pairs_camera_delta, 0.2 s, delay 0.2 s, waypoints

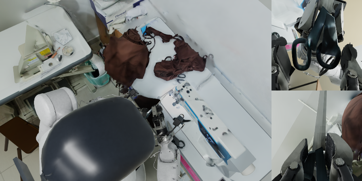R 98 85 993, -29 -96 1, 41 -11 90, 25. L 56 126 1016, 96 17 -24, -22 -12 -97, 73. Camera 1167, 0 -34 -94

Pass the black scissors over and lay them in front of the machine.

R: position x=+1 y=+1 z=+1 rotation rx=-0.2 ry=+0.4 rz=+0.0 grip=-25 | L: position x=-1 y=+0 z=+0 rotation rx=+0.0 ry=+0.1 rz=-0.3 grip=-16
